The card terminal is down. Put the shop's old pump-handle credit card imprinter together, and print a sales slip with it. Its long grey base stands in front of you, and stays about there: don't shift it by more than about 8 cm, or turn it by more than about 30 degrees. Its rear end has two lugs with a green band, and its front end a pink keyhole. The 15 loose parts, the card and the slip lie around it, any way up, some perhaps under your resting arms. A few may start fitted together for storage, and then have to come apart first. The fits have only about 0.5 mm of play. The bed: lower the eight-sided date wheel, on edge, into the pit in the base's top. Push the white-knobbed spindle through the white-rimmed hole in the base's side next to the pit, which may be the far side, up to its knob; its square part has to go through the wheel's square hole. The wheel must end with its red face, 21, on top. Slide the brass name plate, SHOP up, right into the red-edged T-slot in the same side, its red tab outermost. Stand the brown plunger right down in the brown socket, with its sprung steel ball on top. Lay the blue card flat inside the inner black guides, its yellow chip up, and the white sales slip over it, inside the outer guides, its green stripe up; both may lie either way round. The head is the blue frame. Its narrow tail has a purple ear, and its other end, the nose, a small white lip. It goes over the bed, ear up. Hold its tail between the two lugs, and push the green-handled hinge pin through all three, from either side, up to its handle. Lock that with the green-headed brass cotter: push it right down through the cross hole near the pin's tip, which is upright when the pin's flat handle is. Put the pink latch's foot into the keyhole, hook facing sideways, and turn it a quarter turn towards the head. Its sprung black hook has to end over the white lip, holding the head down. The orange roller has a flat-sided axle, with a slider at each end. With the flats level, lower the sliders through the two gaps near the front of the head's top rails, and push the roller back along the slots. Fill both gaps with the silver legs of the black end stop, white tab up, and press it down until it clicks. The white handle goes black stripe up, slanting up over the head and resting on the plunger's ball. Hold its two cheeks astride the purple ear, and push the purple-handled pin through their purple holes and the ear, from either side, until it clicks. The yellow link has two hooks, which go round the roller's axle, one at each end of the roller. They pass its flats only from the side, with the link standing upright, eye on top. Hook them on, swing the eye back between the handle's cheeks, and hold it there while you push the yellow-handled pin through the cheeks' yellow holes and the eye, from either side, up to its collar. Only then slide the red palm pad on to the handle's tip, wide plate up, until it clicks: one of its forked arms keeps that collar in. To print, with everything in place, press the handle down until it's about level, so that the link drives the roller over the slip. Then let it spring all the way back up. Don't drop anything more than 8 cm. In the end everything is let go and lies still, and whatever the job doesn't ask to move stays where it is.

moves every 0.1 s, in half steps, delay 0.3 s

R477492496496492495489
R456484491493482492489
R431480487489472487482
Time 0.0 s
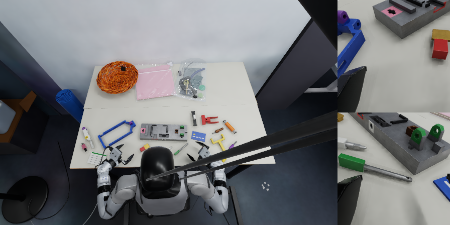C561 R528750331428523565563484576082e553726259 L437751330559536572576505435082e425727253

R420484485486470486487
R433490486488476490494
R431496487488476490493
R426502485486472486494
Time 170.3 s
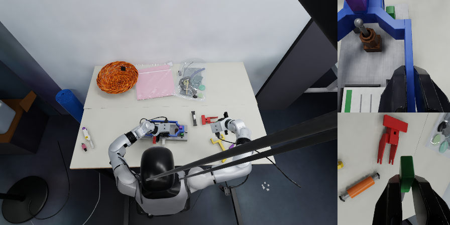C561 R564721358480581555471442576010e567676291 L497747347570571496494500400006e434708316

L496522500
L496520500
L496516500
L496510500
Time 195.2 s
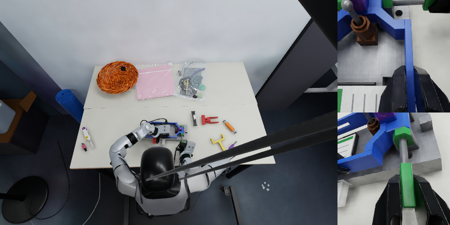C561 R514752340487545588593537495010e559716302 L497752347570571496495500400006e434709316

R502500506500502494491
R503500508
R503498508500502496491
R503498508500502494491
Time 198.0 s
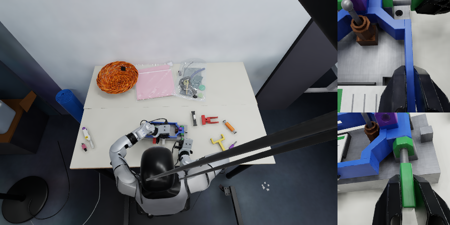C561 R514752343494547588597522495010e557714305 L497752347570572496495500400006e434709316

R501500504500500496491e502504495
R502498506500500494491
R502498506500500494491
R502498506500500494491
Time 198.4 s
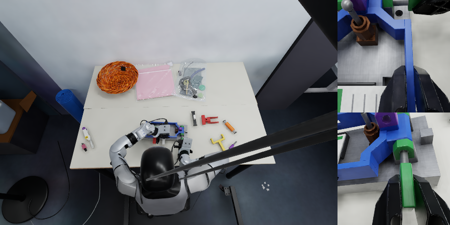C561 R514752344495547588598520495010e557714305 L497752347570572496495500400006e434710316

R502500506500500494491
R502500506500500494491
R502500506
R502500506500502494491
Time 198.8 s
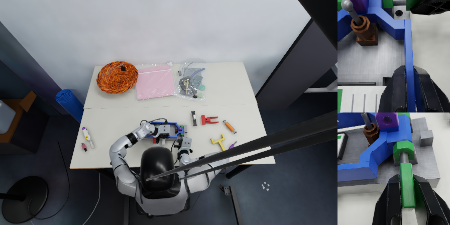C561 R514752345497548588598517495010e557714306 L497752347570572496495500400006e434710316

R502500506502502493491
R502500506502500493491e500506496
R502500506500500494491e504504492
R502498506500500494491
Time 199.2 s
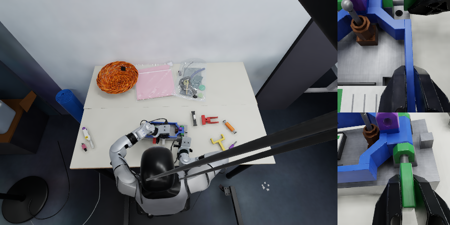C561 R514752345498548588599514494010e556714306 L497752347570571496495500400006e434709316

R502498506500500494491
R502500506
R502500506500500494491
R502500506502500493491
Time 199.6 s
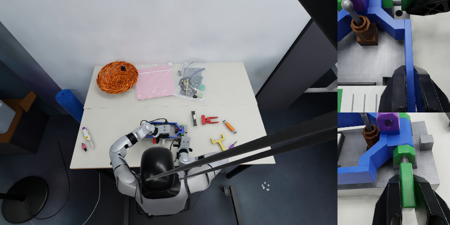C561 R514752346500548588599510495010e556715306 L497752347570571496495500400006e434709316

R502500506502500493491
R502498506500500494491
R502500506500500494491
R502500506500500494491
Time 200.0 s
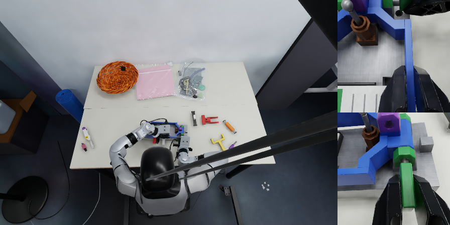C561 R514752347501548588600508494010e556714306 L497752347570571496495500400006e434709316

R502500506502500493491
R502500506500500494491
R502498506500500494491e502506493
R502500506500500494491e502506493
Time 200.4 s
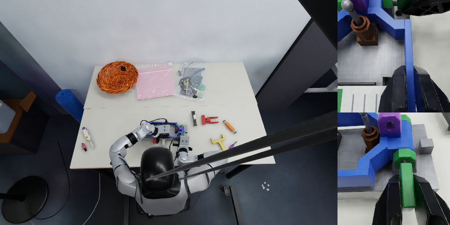C561 R514752347502548588600505495010e556714307 L497752347570571496495500400006e434709316

R502498506
R501498508502500495491
R502496510
R502496510
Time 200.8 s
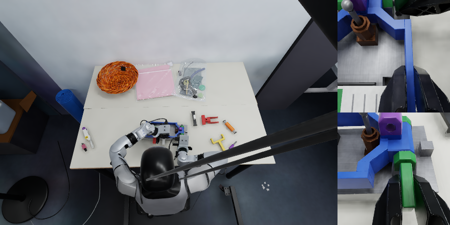C561 R514752348504548588600502495010e556715306 L497752347570571496495500400006e434709316

R500496506
R502496506
R500496506
R502496506
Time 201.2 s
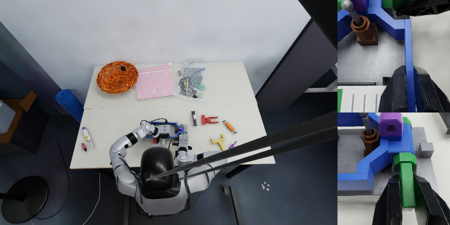C561 R514752348504548588600501495010e555715306 L497752347570571496495500400006e434709316

R502496506
R500496506
R502496506
R502496506
R500496506
R501500504
R503502501500500500491
R502502499500500500514 L500500500500500500514
R502502499500500500509 L500500500500500500512
R500500500500500500505 L500502500498500501508
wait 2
L503502497
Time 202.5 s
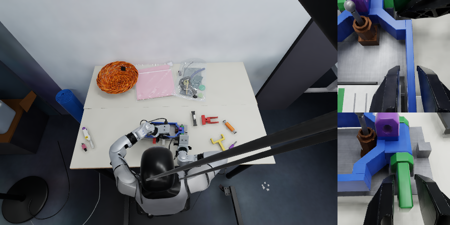C561 R515752348505548588600500494019e555715306 L497751347570571497495500400016e434709316

hold
hold
hold
hold
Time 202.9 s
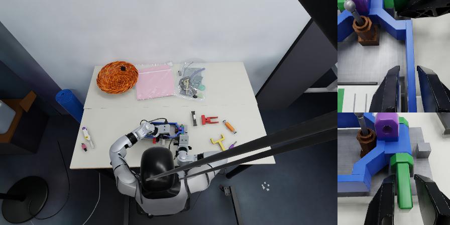C561 R515752348505548588600501493019e555715306 L497751347570571496495500400016e434709316

R498478490 L487478500
R499454479 L473456502
R497440474500496500500 L473442502500496494500
R494440472500490500500 L482440504500492487500
R492462473500476500500 L498450511500482477500
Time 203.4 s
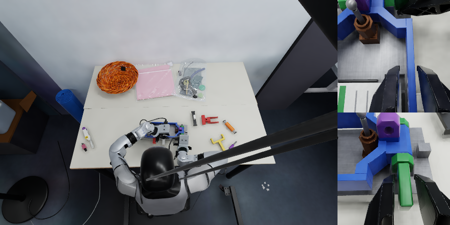C561 R515749347505548587600501494019e556713306 L494749347569572496495500400016e433708315

R490482474497466499500e538466469 L506460521502474470500
R488496473497458499505e539462462 L504468528501468468507
R482494475500456500505 L497470533501466468507
R483494477503454501505 L487472535502464470505
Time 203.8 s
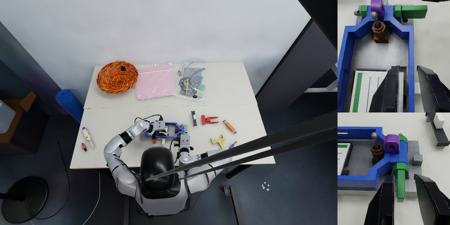C561 R515741342494549587600500508019e562706304 L493740350577563505506500400018e428707313

R483502470500454500500 L482472537503462469500
R484506469498454501500 L471476536503462473500
R483506470498454501500 L466476536503460473500
R488508473498456501500 L456480537502460476500
